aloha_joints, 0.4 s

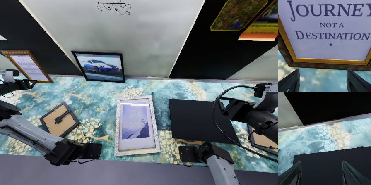R joints -24 33 49 -54 -18 -4, 206 -346 236, 81 -2 -59, -12 -98 -13, 59. L joints 60 151 131 -31 43 43, 408 799 64, 82 7 -57, 5 -100 -5, 67. Camera 64 1 553, 48 2 -88, 2 -100 -1
[1.051, 2.628, 2.283, -0.539, 0.749, 0.758, 0.68, -0.422, 0.583, 0.851, -0.940, -0.313, -0.079, 0.60]

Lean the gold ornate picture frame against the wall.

[1.069, 2.707, 2.357, -0.649, 0.814, 0.819, 0.69, -0.422, 0.584, 0.851, -0.940, -0.313, -0.079, 0.61]
